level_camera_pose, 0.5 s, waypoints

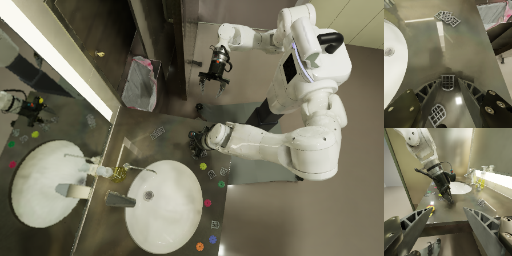R 82 929 464, -26 26 -93, -96 0 27, 58. L 11 1050 264, -39 90 16, 34 -2 94, 40. Camera 1071, 0 95 31, 100 0 0
R521732366474526407404500527058 L503762316461590516534498594040

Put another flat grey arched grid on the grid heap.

R521732366473526407404500528058 L502764314460591515533499594041
